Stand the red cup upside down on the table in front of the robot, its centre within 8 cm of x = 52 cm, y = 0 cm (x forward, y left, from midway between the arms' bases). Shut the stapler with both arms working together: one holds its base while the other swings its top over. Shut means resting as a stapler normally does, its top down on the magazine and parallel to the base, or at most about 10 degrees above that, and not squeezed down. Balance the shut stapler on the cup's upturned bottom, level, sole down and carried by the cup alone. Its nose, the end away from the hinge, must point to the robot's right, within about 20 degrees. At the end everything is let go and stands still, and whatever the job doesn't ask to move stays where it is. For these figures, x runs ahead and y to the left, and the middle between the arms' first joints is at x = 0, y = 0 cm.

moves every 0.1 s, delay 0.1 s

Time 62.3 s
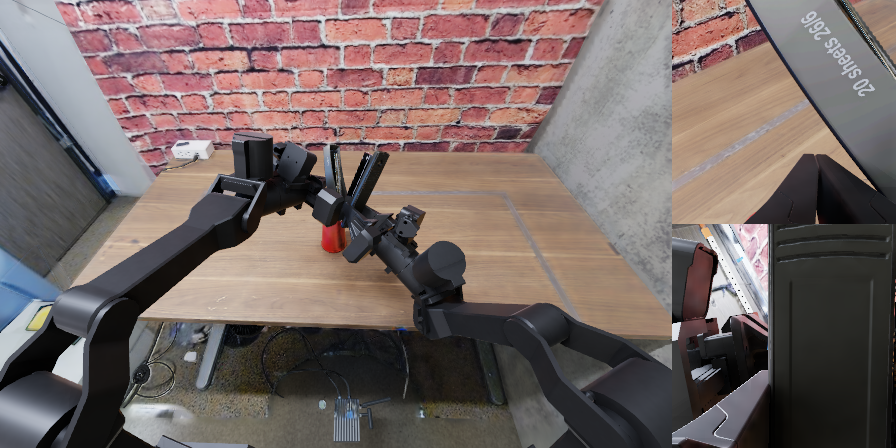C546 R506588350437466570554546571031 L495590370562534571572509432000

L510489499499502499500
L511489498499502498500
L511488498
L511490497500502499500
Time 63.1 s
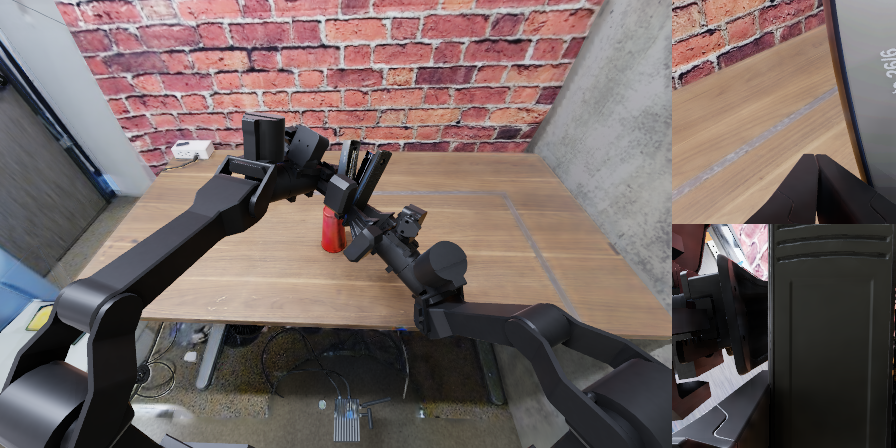C546 R506587350438465570554546571031 L502583369565533568570506429000

R499502500 L511489490500503499500
R499502500 L505489490
R499502500 L501489490
R499502500 L496489490501500500500
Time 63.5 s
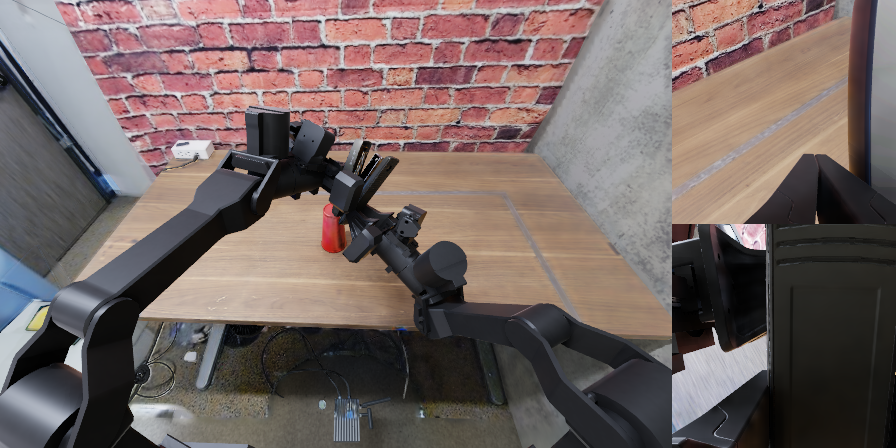C546 R506588350437465570554545571031 L504580366567533566569505428000

R501502501 L493489491
L492489491
L491491493500499500500
R501497500 L494491493500499500540
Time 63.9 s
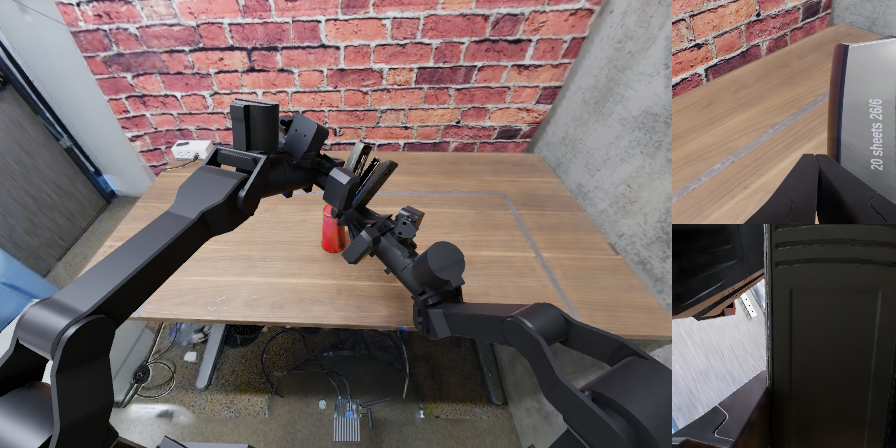C546 R505589350437467570554546571031 L502576363568532567569506428000

R501497500 L497492492500500500540
L503494490500501500540
L508495490500502499540
L511496490499503499523
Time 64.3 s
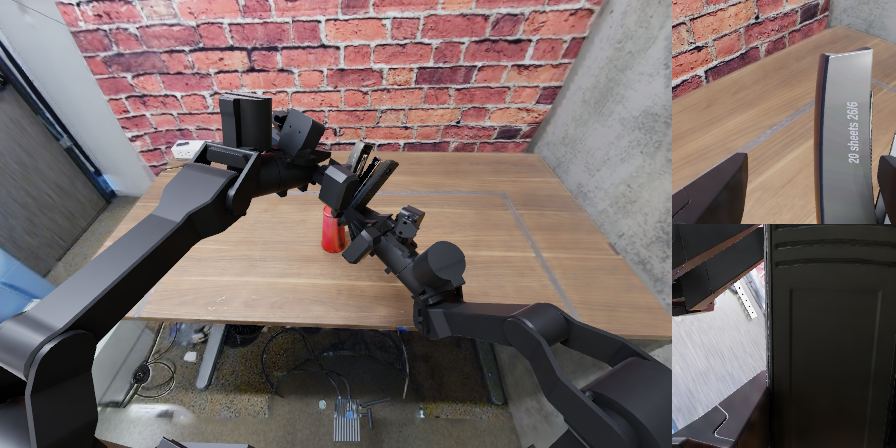C546 R505589350437467570554546571031 L502572359568532566568506427054

L511496490499503499512
L511495489500503498500
L510495490
L509499494499502499500
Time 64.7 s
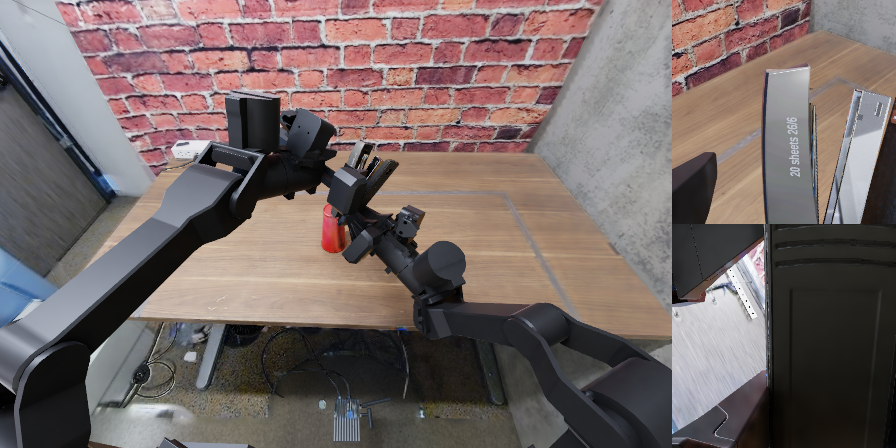C546 R505589350437466570554546571031 L506571356571531564566505425072

L510500497
L509503500
L508504503500501499500
L506505505
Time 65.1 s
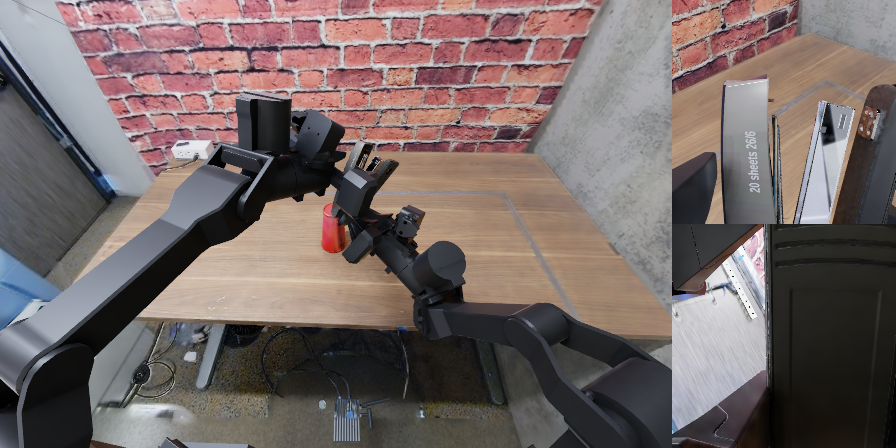C546 R505589350437466570554546571031 L510571354572531562564504423072

L505505505
L506505504
L505504503
L504504503
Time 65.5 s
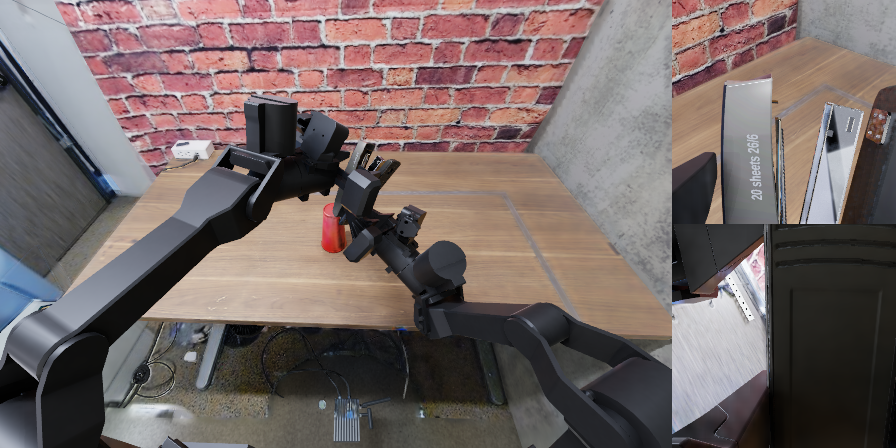C546 R506589351438467571554547570031 L512572356573529562564504423072

R498500498 L504505503
R498499499 L505504503
R498500499 L505505503
R497499498 L505505504
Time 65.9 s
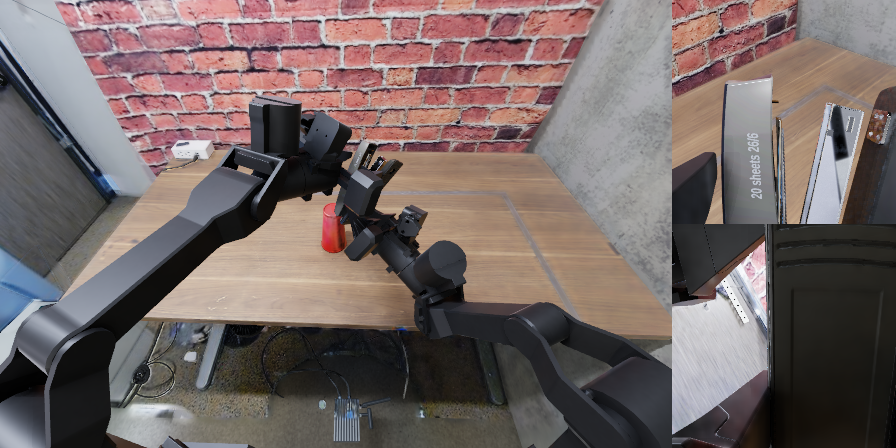C546 R507589351439467572555548569030 L513572357573529562564504423072

R496499497 L505506503
R496499497 L505506503499501500500
R496498496 L505506503
R495499496 L506507503
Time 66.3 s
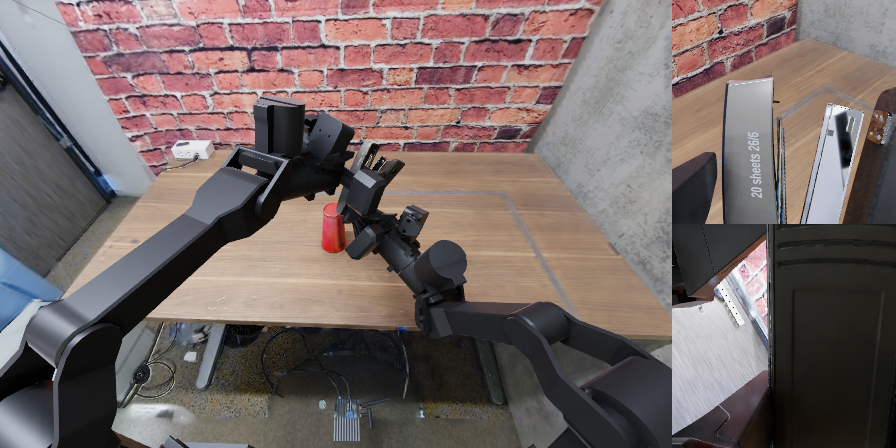C546 R508590352440467573556548567030 L514573357573529561563504423072

R495499496 L505506503
R494498496 L505507504
R494498496502498500490 L504506503
R494497495502498500490 L504506502
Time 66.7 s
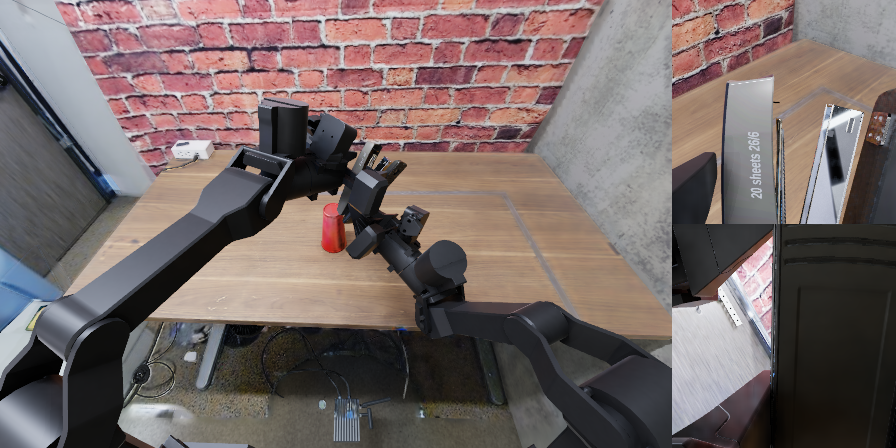C546 R508590352441467574556549567030 L515573358574529561563504422072

R494498495501497499490 L503505502
R494497495502497499490 L502505502499500500460
R494497495502497499490 L502504502499500500460
R494497495 L501505503499500501460
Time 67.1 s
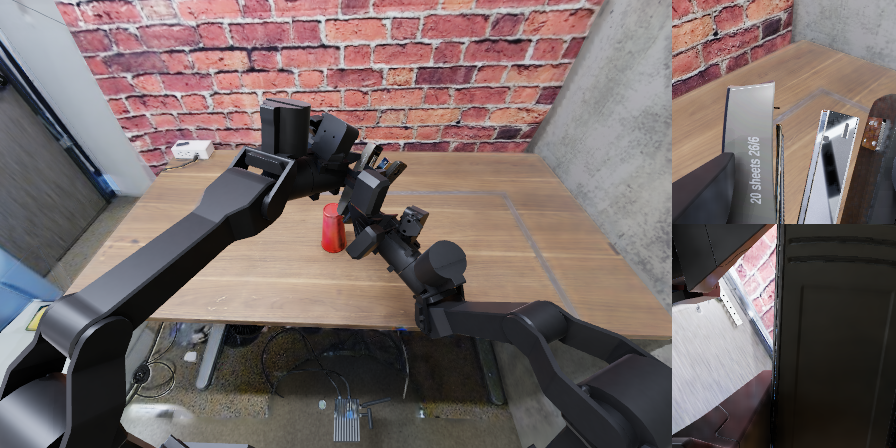C546 R508590352440468574556549567030 L515573358574528561563503422058

R495497495 L503506500498501501463
R495497496 L506507497498502501484
R495497496 L505507498
R495496496 L504507499
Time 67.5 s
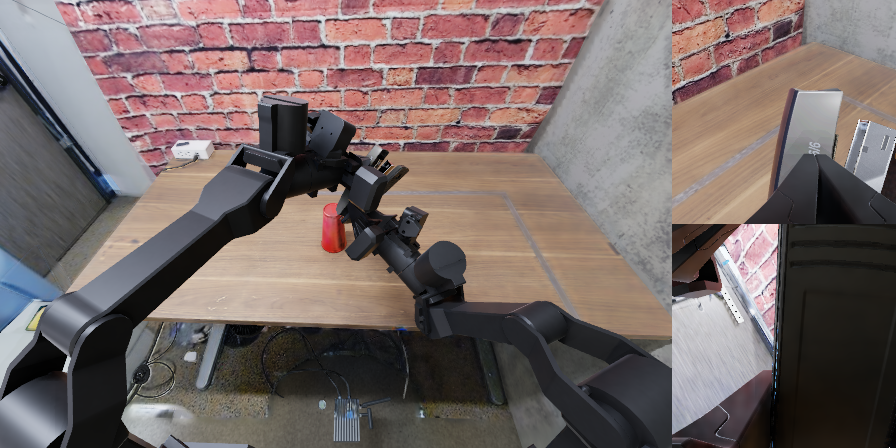C546 R508590352440468573556549567030 L514573360572528563565504424000

R495496496 L504507499
R495496496 L504507499
R495496496 L504507499
R495496496 L504507499
R495496496 L504507499
R495496496 L504507499
R495496496 L504507499
R495496496 L504507499
R495496496 L504507499
R495496496 L504507499
R495496496 L504507499
R495496496 L504507499
R495496496 L504507499
R495496496 L504507499
R495496496 L503506498
R495496496 L502505497
R495496496 L499504496
R496496496 L498502494
R497496497 L496500492
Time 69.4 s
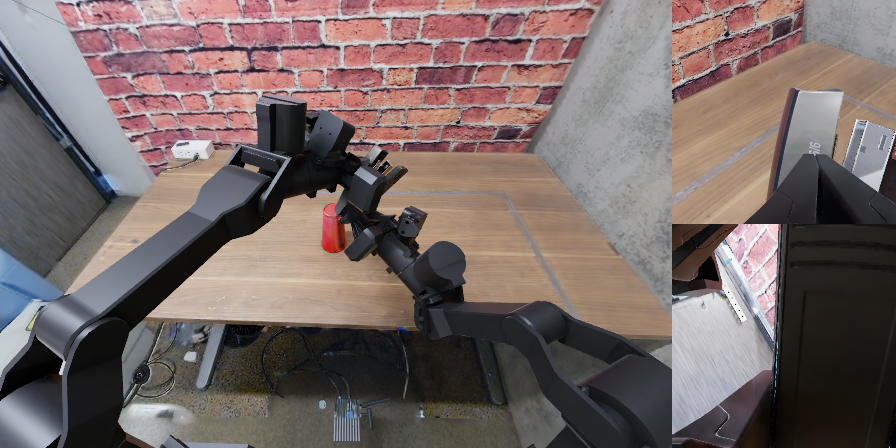C546 R507590351439468572555548568030 L513572359572528563565504424000

R497497498 L495499491499501500500
R498498499 L494498491
L494496491500500500500
L494495492
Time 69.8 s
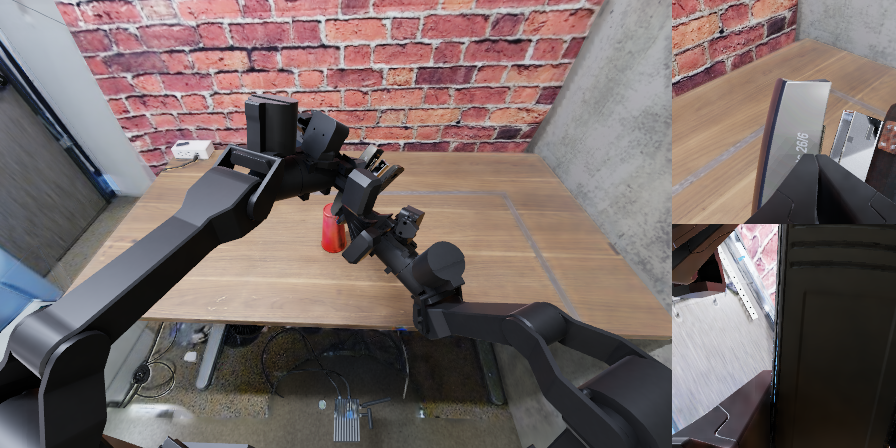C546 R505589350437466569553546571031 L511572356573529562564503423000

R502501501 L494495493
R501502501 L496495495
L498498497
hold
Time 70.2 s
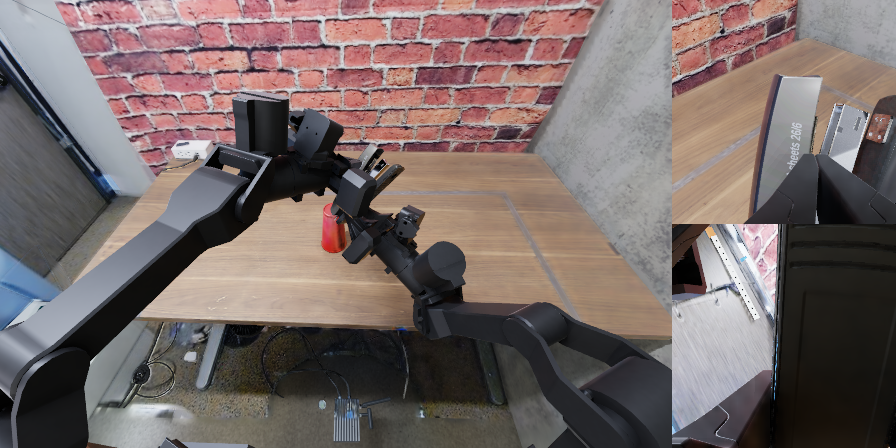C546 R505588350436466569553546571031 L509570353573529562564503423000

hold
L500500500500500499540
L500500500500500499540
L500501499500500500540
L500500499500500500540
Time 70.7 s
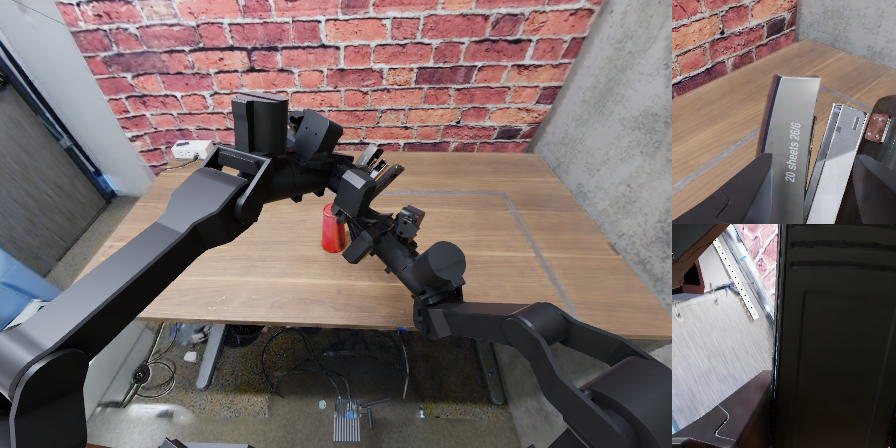C546 R505588350437466569553546571031 L509570353573529562564503423039

L500499500500500500538
L500499500500500500526
hold
hold
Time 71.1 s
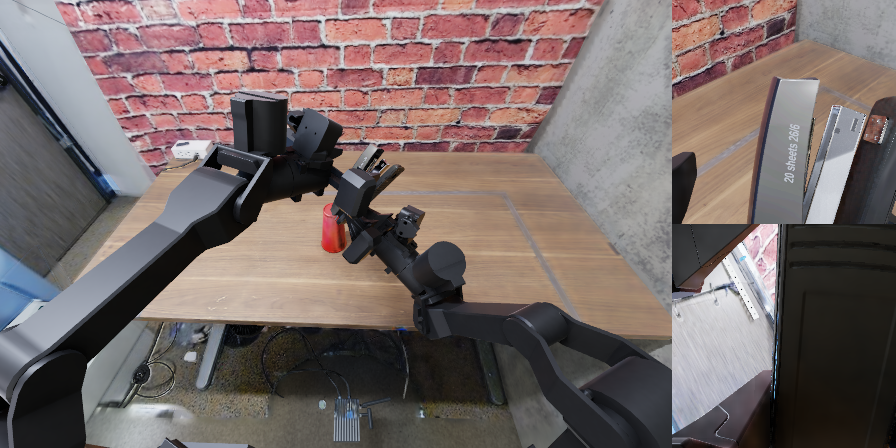C546 R505589350437466569553546571031 L509569353573529562564503423086

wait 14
L501501500501500501500
L502501499503500502500
L503502498504500504500
L504502498505500505500
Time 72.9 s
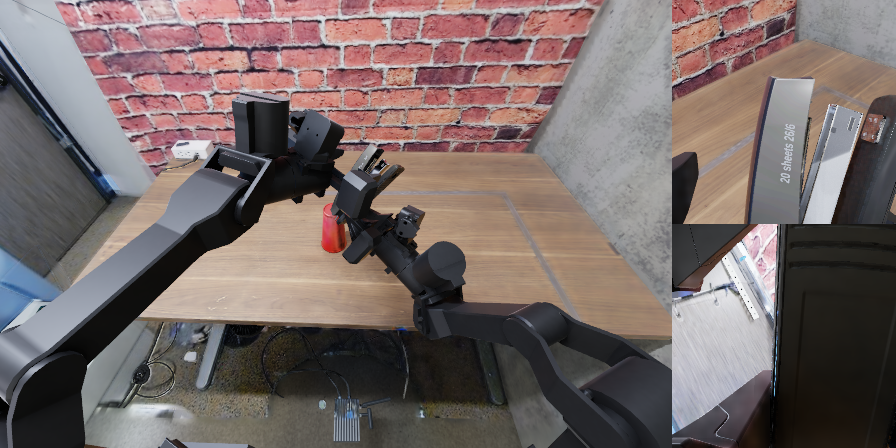C546 R505589350437466569553546571031 L510569353573529562563506423086

L505501498505500505500
L505502498505499505500
L505501498505499505500
L505503500504500505500
